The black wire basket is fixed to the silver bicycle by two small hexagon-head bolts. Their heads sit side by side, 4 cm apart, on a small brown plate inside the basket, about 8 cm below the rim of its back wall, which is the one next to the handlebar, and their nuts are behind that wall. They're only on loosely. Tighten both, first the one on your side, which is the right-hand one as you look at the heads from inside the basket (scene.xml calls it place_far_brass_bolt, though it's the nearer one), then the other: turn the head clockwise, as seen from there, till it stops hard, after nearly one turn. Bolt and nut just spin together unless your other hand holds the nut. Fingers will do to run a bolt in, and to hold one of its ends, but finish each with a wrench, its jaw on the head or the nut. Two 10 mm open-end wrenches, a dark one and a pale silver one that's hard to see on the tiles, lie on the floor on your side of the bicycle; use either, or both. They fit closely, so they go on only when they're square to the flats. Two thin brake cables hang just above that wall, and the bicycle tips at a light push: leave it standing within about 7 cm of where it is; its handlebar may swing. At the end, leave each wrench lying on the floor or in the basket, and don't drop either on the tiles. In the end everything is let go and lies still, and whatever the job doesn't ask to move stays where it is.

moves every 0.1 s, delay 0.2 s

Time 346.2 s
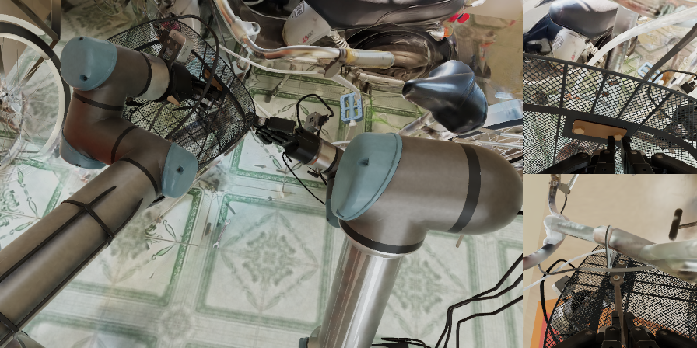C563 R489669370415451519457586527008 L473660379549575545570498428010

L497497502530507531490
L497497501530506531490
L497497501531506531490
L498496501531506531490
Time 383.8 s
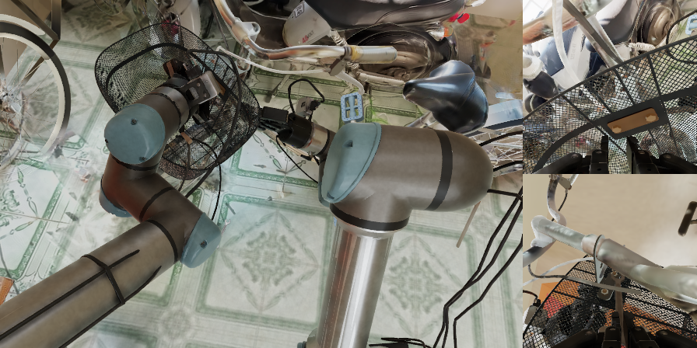C563 R486670378414449508455582536007 L464655383517557581545568442022

hold
R505503496498500498492 L498494493499499498500
R510506491496499496492 L496489484498498497500
R514509487495498493492 L490475470494498492509
R518510483494498492492 L485463459490497488509
R519511482494498491492 L481452450487497485519
R520512481494498490492 L477446445484497482519
R520523484496500491492 L475441443484497481522
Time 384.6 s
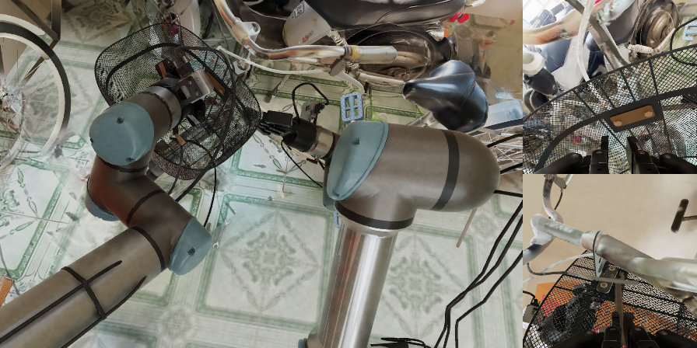C563 R489672375412453508458585533007 L462651377519559578550563440025

R520534487498502491492 L474440442483497481519
R529550482500512485492 L476447450486497484512
R538562476501520479492 L479454459488498487509
R541567467492525476492 L485468472492498492500
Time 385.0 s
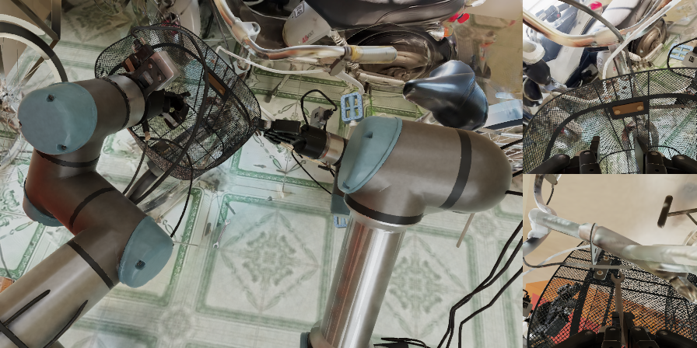C563 R493676371409460509464588529007 L457639366525565571558548435041

R542569461483527475492 L490479482495499495500
R530565461469520484492 L495488490498499497500
R518561462459513494492 L498493495
R504555468452505506492 L499496498
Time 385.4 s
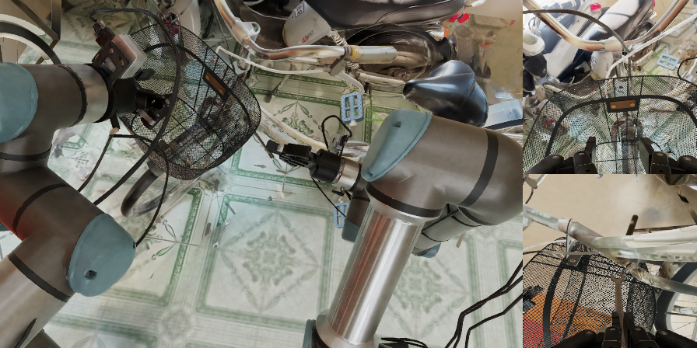C563 R502693364407479528487595529007 L452629357530569565564536432050

R494551473448499515492 L500498499
R487548478446496521492
R483545481446494524492
R481544483446492526492
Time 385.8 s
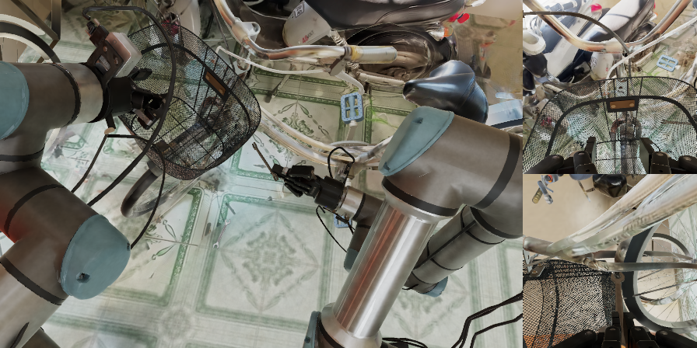C563 R505707356409490540486599493007 L451628356531569565565535432050

R479542485447492528492
R479542486447491529492
R479542488447491529492
R479543488447491529492
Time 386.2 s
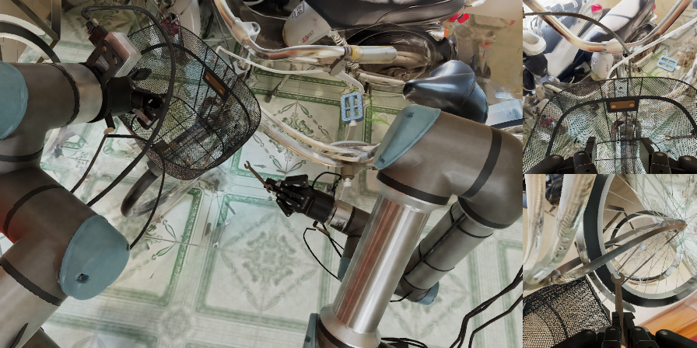C563 R500717352409488540468581451007 L451627356531569565565535432050

R479543488447492528492
R480544488447492528492
R480545488446492528492
R481546488446493527492
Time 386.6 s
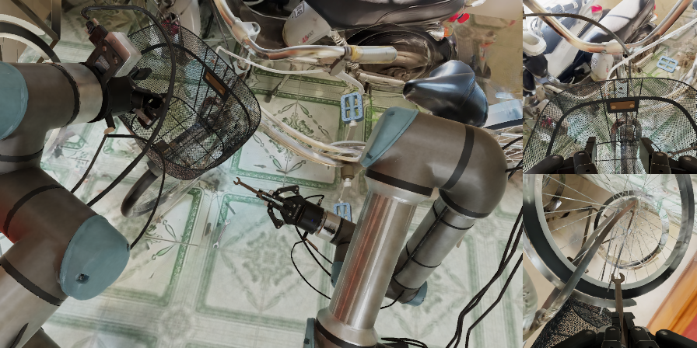C563 R496726350410483540457548423007 L452627356531569565565535432050

R482547488446493527492
R483547487446494526492
R484548486445495526492
R485548485445496525492
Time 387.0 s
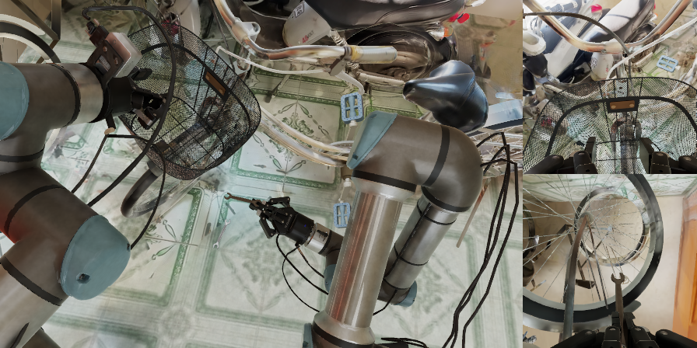C563 R491738347412479543457493410007 L452628356531569565565535432050

R486548484445496525492
R486547482444497524492
R487547481444498523492
R487546479444499522492
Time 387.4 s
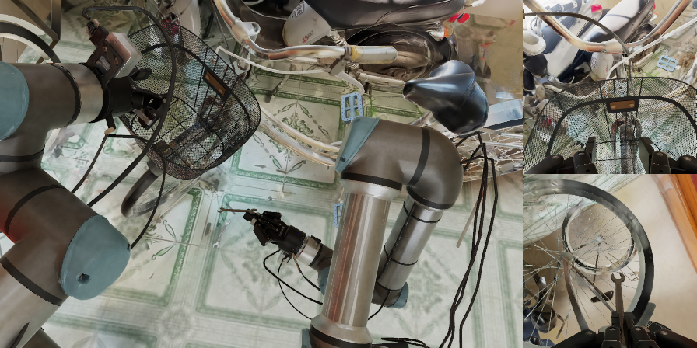C563 R487750343415481549468446422007 L452628356531569565565535432050

R488545478444500521492
R488544476444501521492
R488543475443501520492
R488542473443502519492
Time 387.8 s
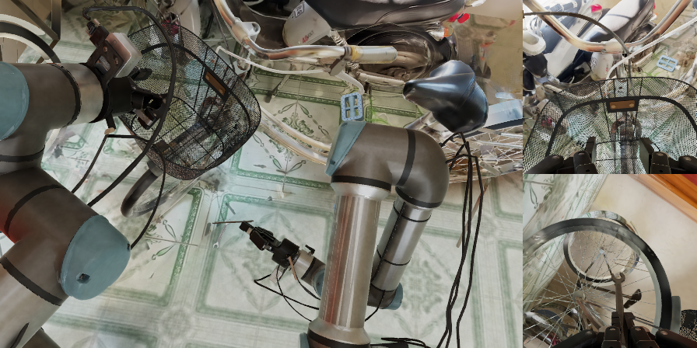C563 R484761339417489555483412456007 L452628356531569565565535432050

R487541472443502519492
R486540471443504518492
R485539471443504517492
R484540470443506516492
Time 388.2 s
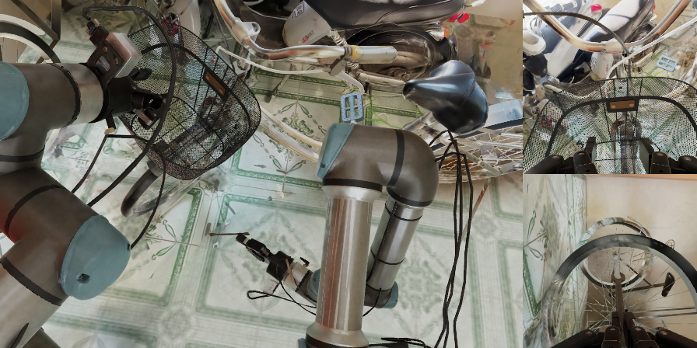C563 R481771333419501559499400501007 L452628356531569565565535432050

R483541469443506514492
R482543468443508513492
R482545467443509512492
R481548466443510510492
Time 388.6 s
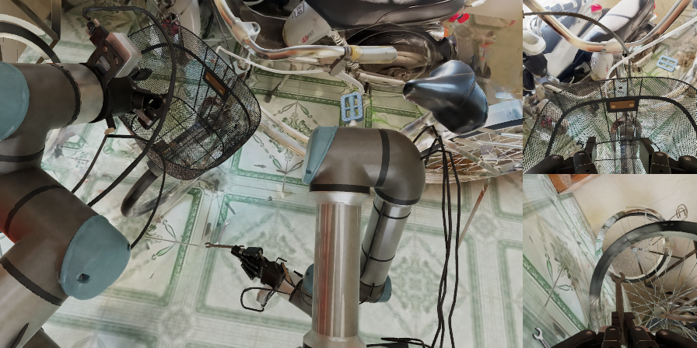C563 R477781326420517558515413547007 L452628356531569565565535432050

R481550465443512508492
R481554465444513505492
R481558464445514503492
R483561466451515501492
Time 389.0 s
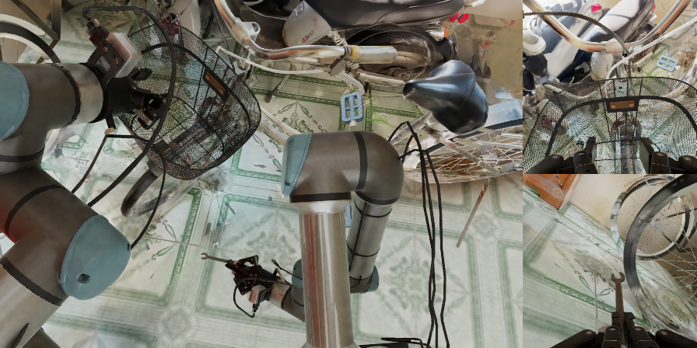C563 R472792318422536551527446579007 L452628356531569565565535432050

R484564468456514499492
R488563473465512498492
R491560478474510498492
R495549485483507498492
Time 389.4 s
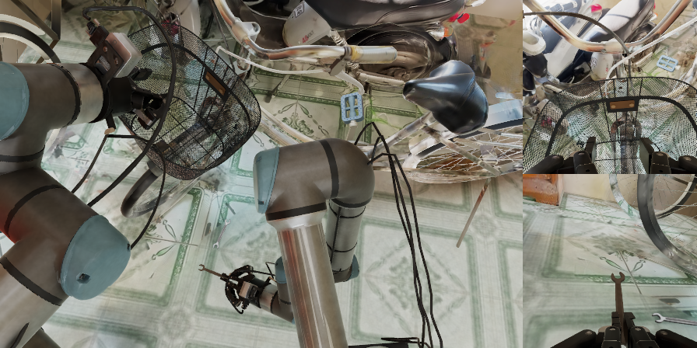C563 R468807310426554541538483591007 L452628356531569565565535432050

R497539490490504499492
R499529494494502499492
R499521496497501499492
R499515498
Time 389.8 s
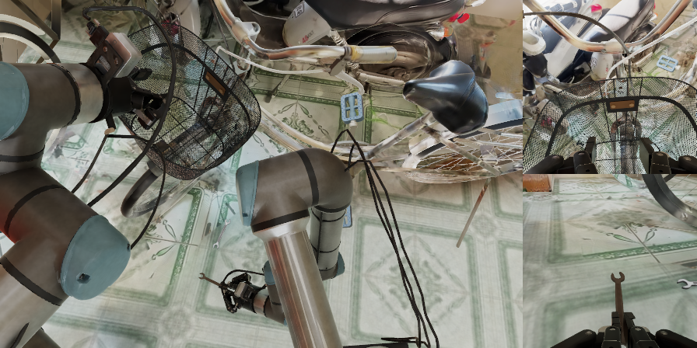C563 R466819306429561536544498590007 L452628356531569565565535432050

R500511499
R500508499
R500506499
R500504499
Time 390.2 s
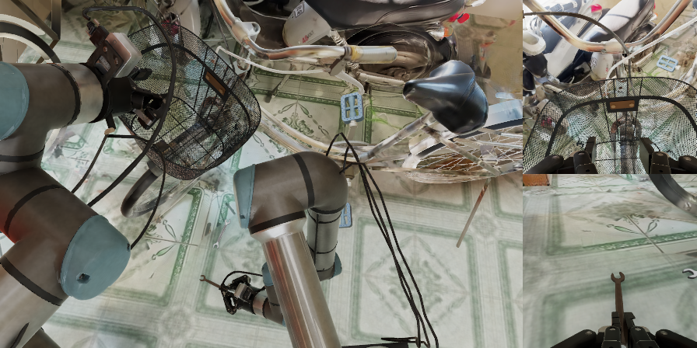C563 R466823305430562535545499590007 L452628356531569565565535432050

R499503500
R499502500
hold
hold
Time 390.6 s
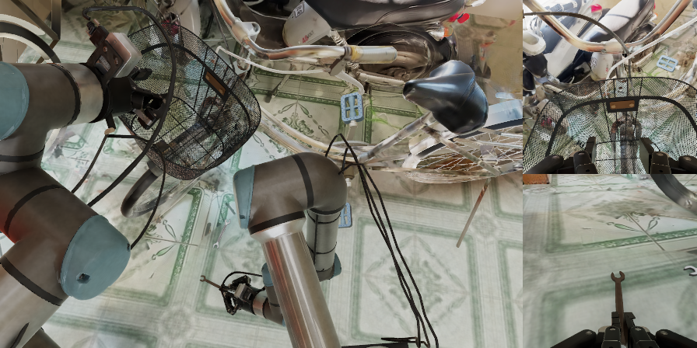C563 R466825305430562535545500590008 L452628356531569565565535432050

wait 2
R500500499500500501516
R500499499500500501516
R500498500500500501520
R501497500500500500520
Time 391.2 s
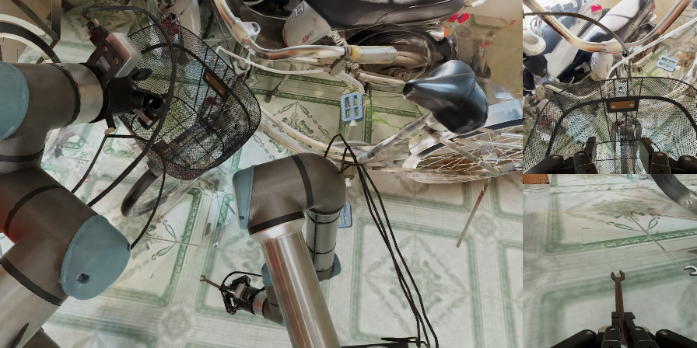C563 R466825305430562535545500590008 L452628356531569565565535432050

R501488500500500500511
R501480500
R505466498500500500509
R509455496500500500509
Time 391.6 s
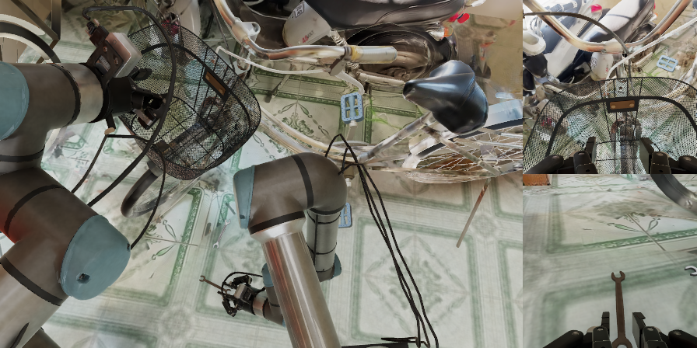C563 R466824305430562535545500590027 L452628356531569565565535432050

R514447494500500500520
R518441492500500500520
R516447493500500500514
R512453494500500500513
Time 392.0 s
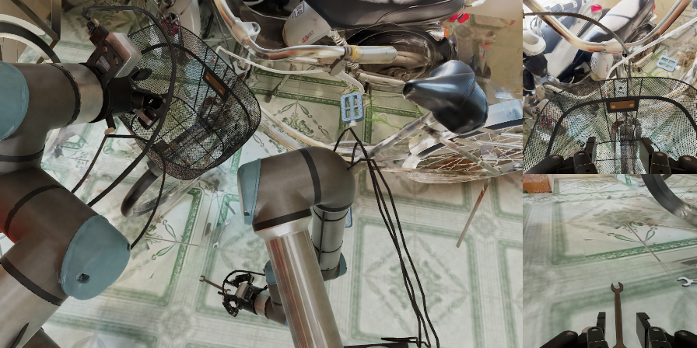C563 R468815304430562535545500589036 L452628356531569565565535432050

R508467496
R504479498
R502488499
R501494500
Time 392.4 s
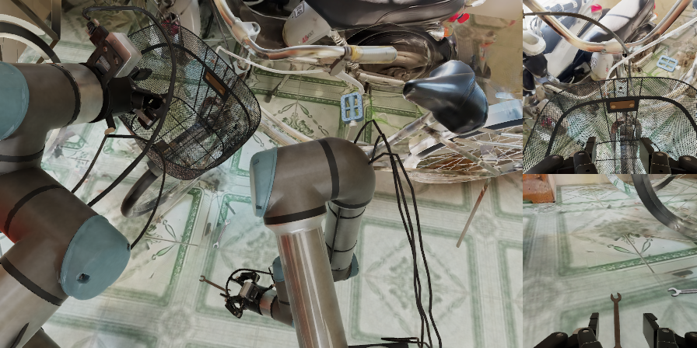C563 R471804303430562535545500589049 L452628356531569565565535432050

R501497500
R500498500
hold
hold
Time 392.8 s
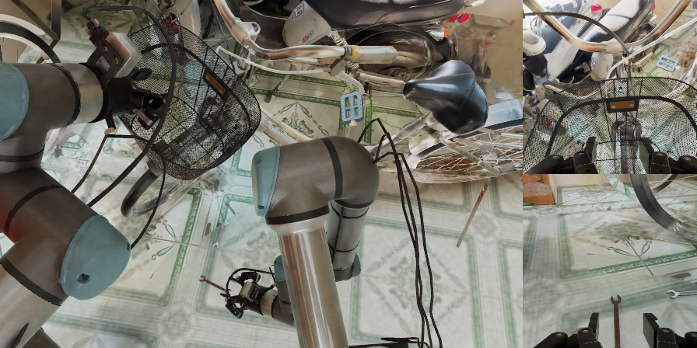C563 R471802302430562535545500589050 L452628356531569565565535432050

hold
hold
hold
hold
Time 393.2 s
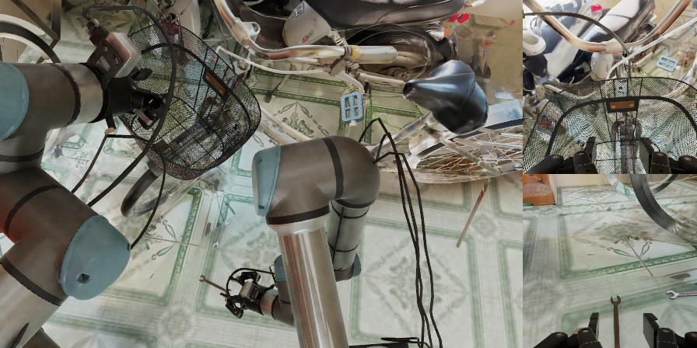C563 R471801302430562535545500589050 L452628356531569565565535432050

hold
hold
hold
hold
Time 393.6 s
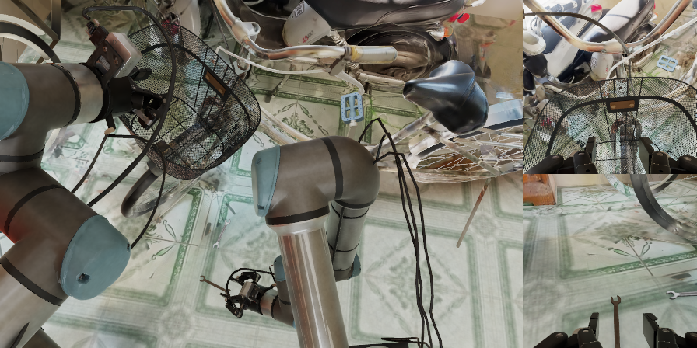C563 R471801302430562535545500589050 L452628356531569565565535432050

hold
hold
hold
hold
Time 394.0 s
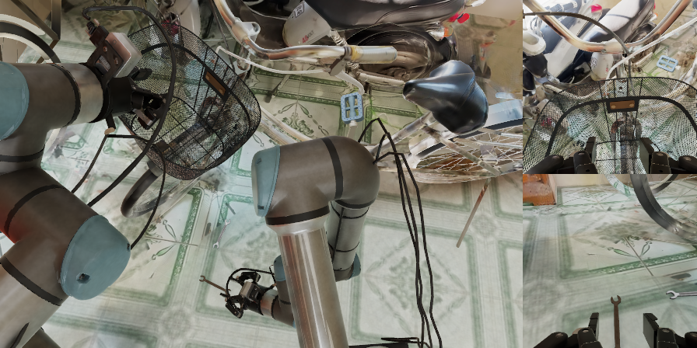C563 R471801302430562535545500589050 L452628356531569565565535432050

hold
hold
hold
hold
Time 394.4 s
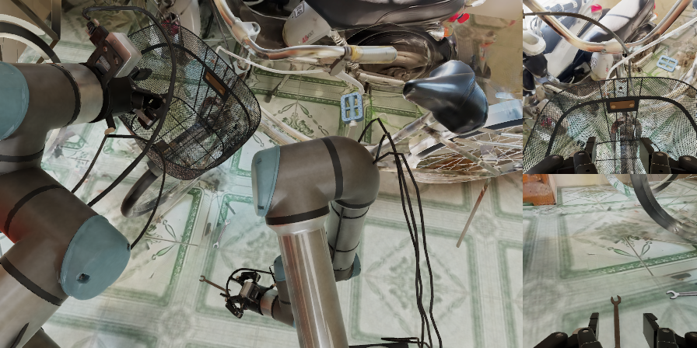C563 R471801302430562535545500589050 L452628356531569565565535432050

done
